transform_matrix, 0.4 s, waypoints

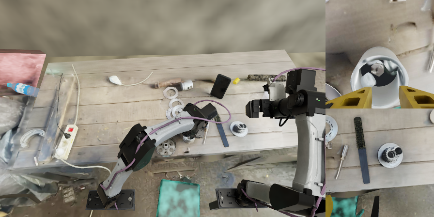R 270 -332 312, 46 0 -89, 0 -100 0, 94. L 283 -86 87, 20 -7 -98, -20 -98 3, 25. Camera -83 47 898, 53 1 -85, -1 -100 -1
right matrix: 0.890 -0.001 0.457 0.270 -0.001 -1.000 0.000 -0.332 0.457 -0.001 -0.890 0.312; gripper: 0.094
left matrix: 0.958 -0.204 0.202 0.283 -0.194 -0.979 -0.069 -0.086 0.212 0.026 -0.977 0.087; gripper: 0.025

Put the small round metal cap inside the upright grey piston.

right matrix: 0.889 -0.001 0.458 0.270 -0.001 -1.000 0.000 -0.332 0.458 -0.001 -0.889 0.312
left matrix: 0.963 -0.153 0.224 0.232 -0.150 -0.988 -0.030 -0.081 0.226 -0.005 -0.974 0.144; gripper: 0.036
